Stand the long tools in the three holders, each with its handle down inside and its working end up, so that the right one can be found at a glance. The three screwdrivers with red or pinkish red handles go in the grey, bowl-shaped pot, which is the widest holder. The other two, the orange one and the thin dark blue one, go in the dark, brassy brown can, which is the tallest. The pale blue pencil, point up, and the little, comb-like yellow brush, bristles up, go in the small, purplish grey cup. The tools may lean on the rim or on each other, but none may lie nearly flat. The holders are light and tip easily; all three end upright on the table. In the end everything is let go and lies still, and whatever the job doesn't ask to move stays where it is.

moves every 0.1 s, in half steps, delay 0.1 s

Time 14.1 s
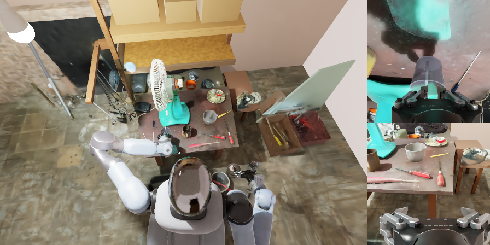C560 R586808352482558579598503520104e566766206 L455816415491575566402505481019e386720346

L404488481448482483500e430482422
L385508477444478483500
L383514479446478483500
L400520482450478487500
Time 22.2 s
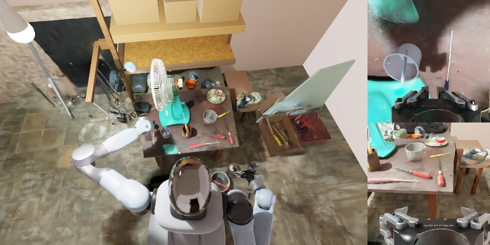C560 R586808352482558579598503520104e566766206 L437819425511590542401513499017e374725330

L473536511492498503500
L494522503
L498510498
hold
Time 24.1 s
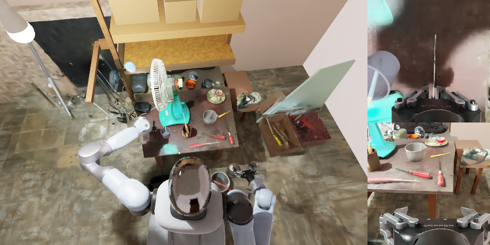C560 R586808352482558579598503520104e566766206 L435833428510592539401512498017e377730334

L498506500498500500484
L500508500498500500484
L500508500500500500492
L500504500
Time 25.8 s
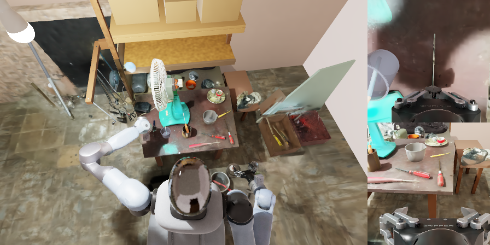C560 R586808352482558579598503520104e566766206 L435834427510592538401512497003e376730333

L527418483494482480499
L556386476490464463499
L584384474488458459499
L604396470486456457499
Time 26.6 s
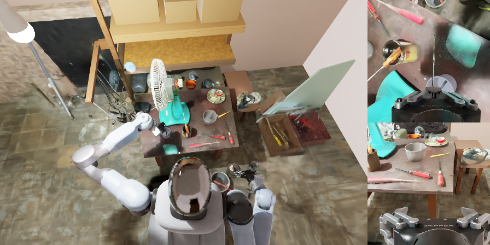C560 R586808352482558579598503520104e566766206 L469805409539589525434546440003e376730332

L633440479472464463499
L635444481468464459499e537550533
L621456488468468461499e541562528
L615466489468474461499
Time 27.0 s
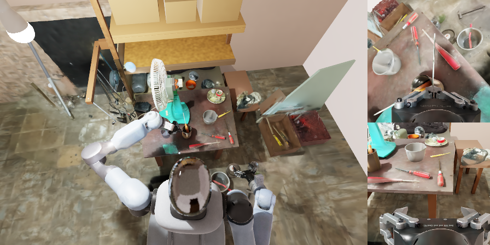C560 R586808352482558579598503520104e566766206 L497796402557580517466542416003e382737339

L576484499482484476499
L547496506493494491499
L521494508
L507490509
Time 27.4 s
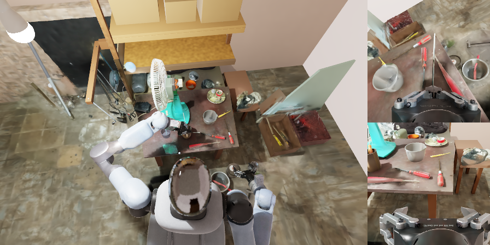C560 R586808352482558579598503520104e566766206 L509796400565575512475536410003e388744342

L499490510
L499488510
L499488510
L499490508
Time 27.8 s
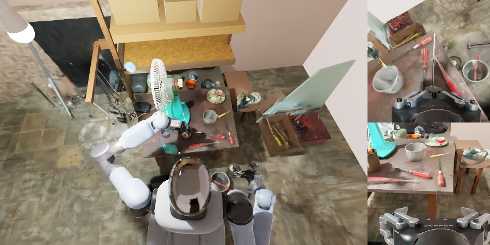C560 R586808352482558579598503520104e566766206 L509795401565575513476536410003e388744342

L499494506
L500496504
hold
hold
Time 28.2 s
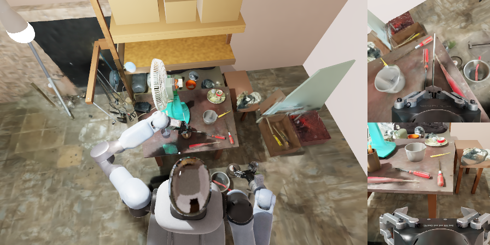C560 R586808352482558579598503520104e566766206 L509794402565575514476537410003e387744341

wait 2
L493510509503498494499
L487520515505494485499
L477552514499496492499
L475570516
L479562516
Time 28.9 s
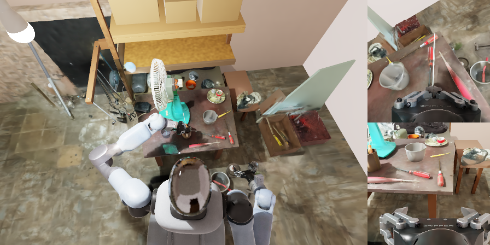C560 R586808352482558579598503520104e566766206 L505803407569571517481541411003e386747338

L485552510
L492536503
L496526500
L500516498
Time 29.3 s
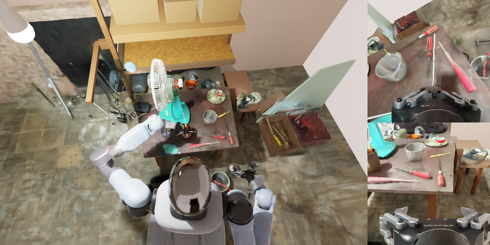C560 R586808352482558579598503520104e566766206 L503808408568571517481540410003e386749337

L502512496e504514496
L501510494500500500519e502512496
L504506496498500498519
L502502496498500500515
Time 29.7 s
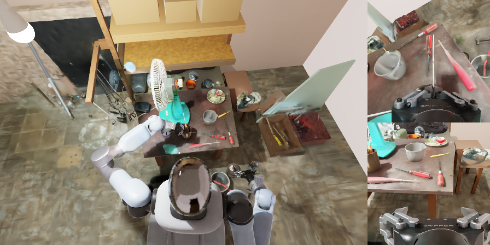C560 R586808352482558579598503520104e566766206 L503810409568571517481540410018e387750337

L502502496498502500505
L504502496
L502502498
hold
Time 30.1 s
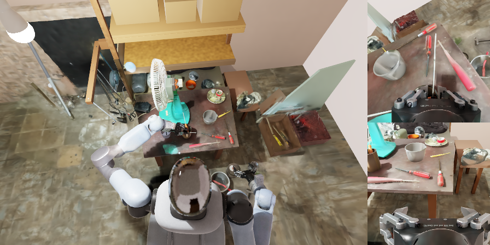C560 R586808352482558579598503520104e567766206 L503810408569571516481540410020e387750337

hold
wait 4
R498504520498494496460 L489488495
R496506539497488490460 L477474494
R492512565494470476460e646500560 L448462487499476492500
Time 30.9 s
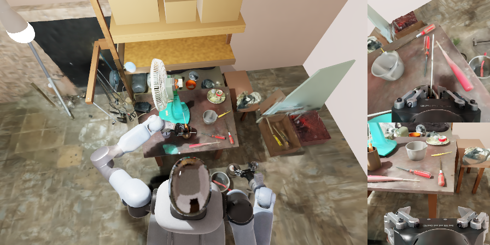C560 R585809357479561576596498528069e582765214 L500807407569570518484539409020e381748330

R488520580487452465460e704480595 L430458479496454484500
R485520596484446457466 L406478447492448483500
R484520606486446455479 L399484431492446481500
R481520618488446455492 L388496420490448483500
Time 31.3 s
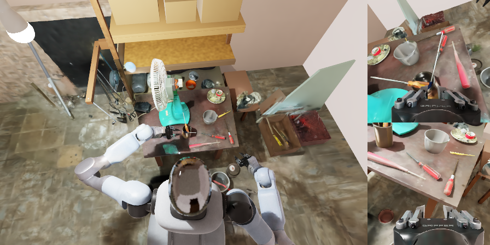C560 R582812374474574562578478559031e611761237 L483801401567562540522535409020e369740313

R486522626488450455500e635406730 L387500416490454485500e442388363
R489518632488454455500e574442726 L387504416492458485500e463358385
R493516639487454453500e513498720 L385508415493460487500
R487514660487448449500e471526738 L383514413489458487540
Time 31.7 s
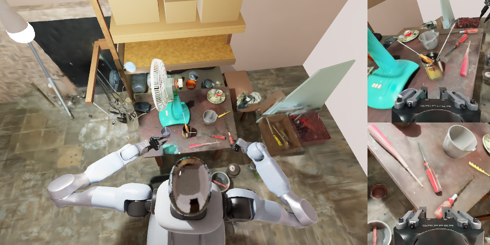C560 R578818395479586547547467582030e628753278 L460800386558556559555526421020e361715289

R484508682486444443500e440522753 L385514415489456487540
R482506691484442439500e414500755 L385516415489452485540e531362489
R486502682486444439500e396472733 L385516415488448483540e535384507
R495502653487454445500 L404522423486450483540
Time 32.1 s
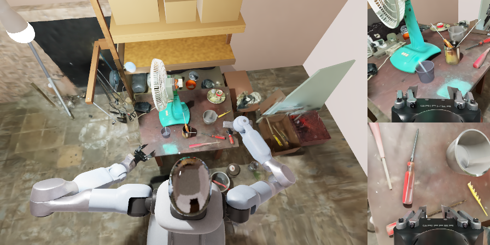C560 R572820430498594534495466594030e615754320 L436800372541552575582514445074e364689282

R504514626483458447500 L422518437486450483529
R503514612483460451500 L452510458491464487514
R508514602485464453500 L473508472493480493505
R515516571491480469500 L489504487498492496500
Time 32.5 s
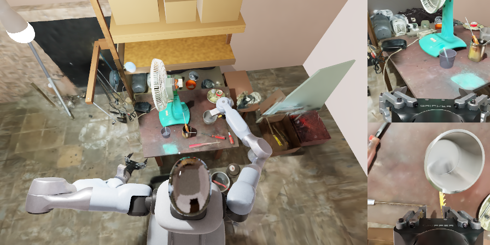C560 R570824455524593527454487588030e591746348 L425802363525554580595502469103e367682282

R515516547494492484500 L495502494
R522510520497498492500e472480519 Le498504484
R509502505e493486509 Le498504484
R508496503
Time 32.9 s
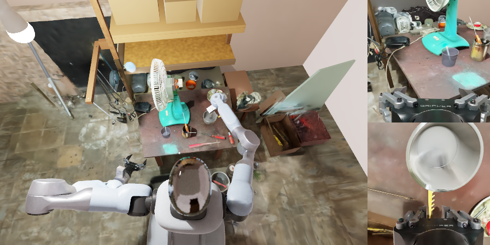C560 R572826459528592526451491587030e582743354 L425802363525554580595501469103e367682281

R504496502
R504498502
R502498502
hold
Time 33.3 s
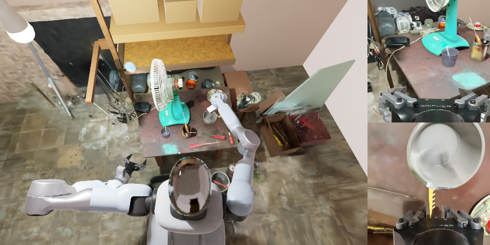C560 R572826459528592526451491587030e582743355 L425802363525554580595502469103e367682281

hold
hold
hold
R500514500
R502530500
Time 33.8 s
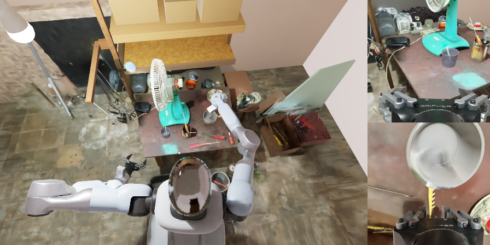C560 R572826460528592527451490587030e581743355 L425802363525554580595502469103e367682281

R504544498
R506550497
R506538497
R506528495
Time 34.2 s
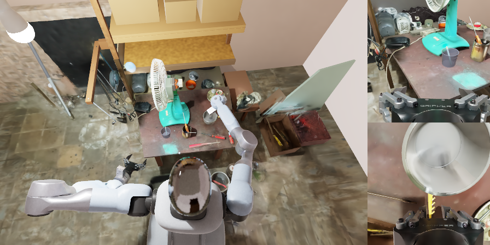C560 R573833460529592527451490587030e579745355 L425802363525554580595502469103e367682281

R504518498
R500512496
R500510496498498500494
R500510498498498500494
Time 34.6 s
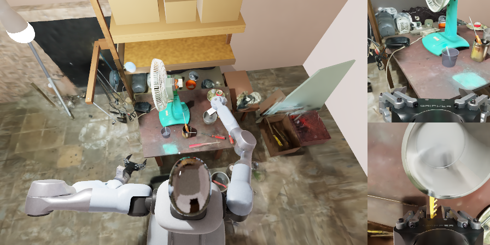C560 R574835460528592526451490587028e578746355 L425802363525554580595502469103e367682281

R500510498498500500488
R498508496498500500488
R498506496500500500488
R498504496500500500491
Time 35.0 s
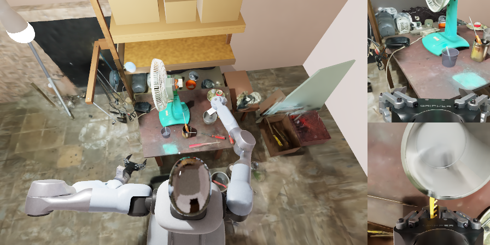C560 R574835460529592526451491587015e578746355 L425802363525554580595502469103e367682281

R498504496498500500492e500494502
R500504496498500500495
R500504498500500500495
R500504498500500500504
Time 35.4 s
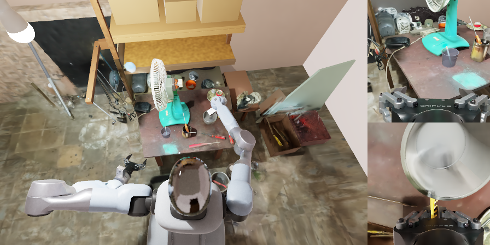C560 R574835460529592526451491587015e578745355 L425802363525554580595502469103e367682281

R500504498
R500504498
R500504498
R500504498
R500504498
R500504498
R500504498
R502482496
R502462496
R516426476
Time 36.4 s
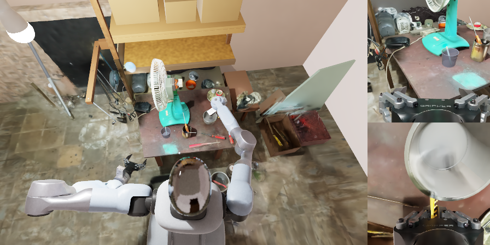C560 R575832457529593524451492587015e585743352 L425802363525554580595502469103e367682281

R526396455
R490392437505492512500
R437400428508488523500
R401414429505488530500
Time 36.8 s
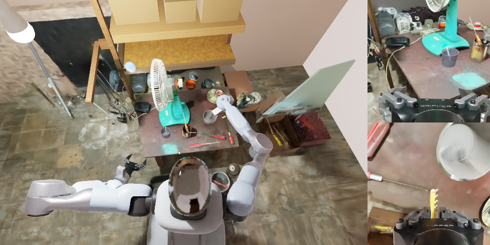C560 R572813443518595526451485586015e601739345 L425802363525554580595502469103e367682281

R389430430501490530500e547470471
R381440437499494530500e527468487
R386442445497496526500
R379450450495498529500
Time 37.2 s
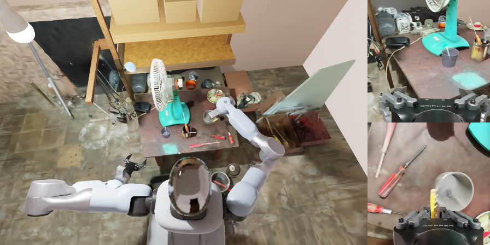C560 R551804430499597524452479585015e607737341 L425802363525554580595502469103e367682281

R375454454495500529500
R371464454491500529500e487484515
R369468454491500531500e486482517
R376468466491502529500
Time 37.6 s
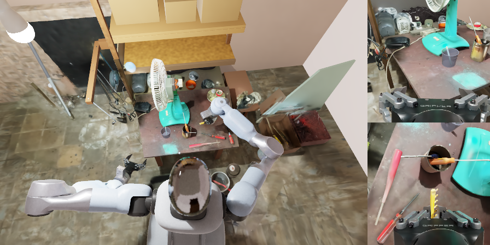C560 R524797420477596517459474587015e605737343 L425802363525554580595502469103e367682281

R372472464489502531500
R366478467487502533500
R368482467485502536500e465524515
R367486473484502538500e461530516
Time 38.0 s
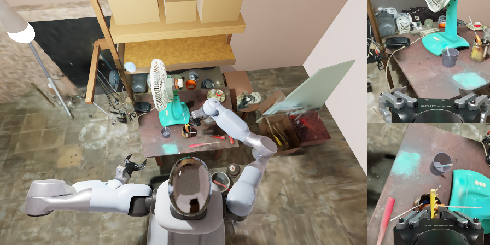C560 R492792411450587507467474591015e596743347 L425802363525554580595502469103e367682281

R373492478482502538500
R368502481481502536500
R368506485485502530500
R381518491492500517500
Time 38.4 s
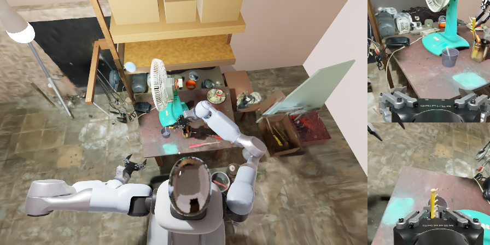C560 R464792407432573498474478594015e585751349 L425802363525554580595502469103e367682281

R394526500497500506500
R436532506
R473534507
R497522510
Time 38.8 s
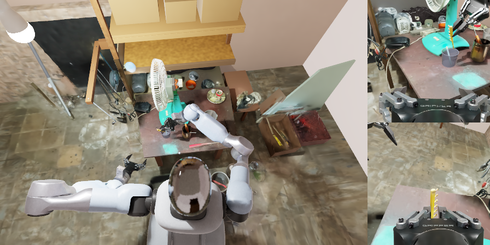C560 R453798407431572497474479594015e576755351 L425802363525554580595502469103e367682281

R496506504
R498496504
R498496504
R500496504
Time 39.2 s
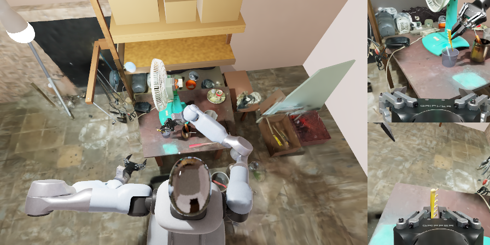C560 R452799408431572497474479594015e575756351 L425802363525554580595502469103e367682281

R500496504
R500496502
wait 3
R506516503
R513532505504498500500
R521558510
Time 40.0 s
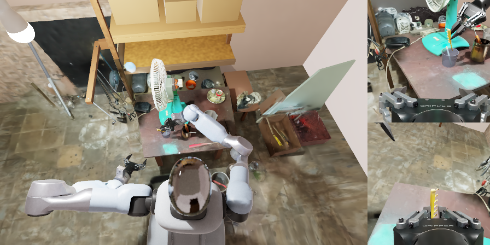C560 R453801408431572498473477593015e575757351 L425802363525554580595502469103e367682281

R523572512
R521566510
R517552508
R511534507
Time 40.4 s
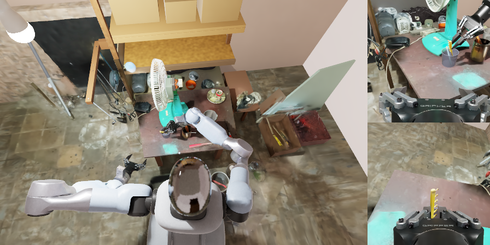C560 R457812410431572498473477593015e576760349 L425802363525554580595502469103e367682281

R506524503
R502516502
R502512500
R502508498498502500514e504492504
